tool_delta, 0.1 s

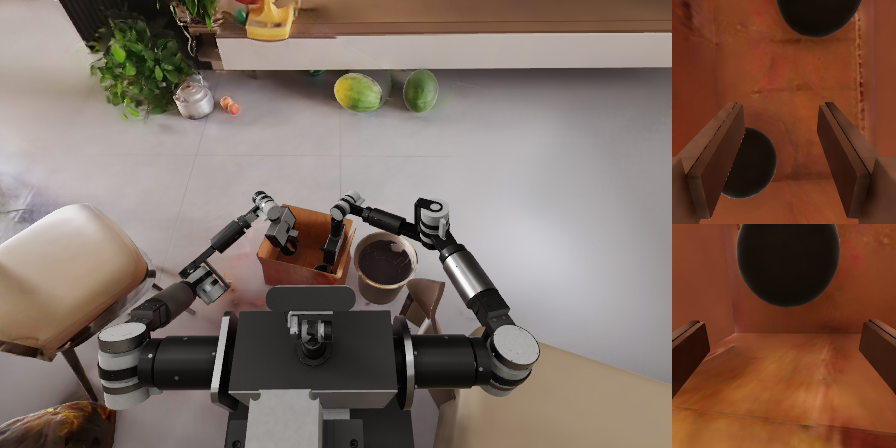R -6 1324 686, -7 99 -14, 27 16 95, 73. L -164 1315 762, 33 94 -10, -31 1 -95, 36. Camera 1491, 1 84 55, 100 -1 0

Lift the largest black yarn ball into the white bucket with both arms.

R498501552495496501501 L499501561500504500501
